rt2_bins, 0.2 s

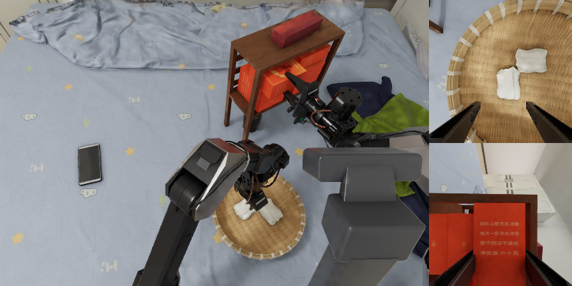R 536 -41 326, 86 51 1, -1 0 100, 49. L 293 74 99, 4 4 -100, -83 -55 -5, 62. Camera 0 194 876, 53 -4 -85, -4 -100 2

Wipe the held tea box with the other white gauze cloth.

0 133 131 127 128 128 128 242 129 146 140 127 129 127 86
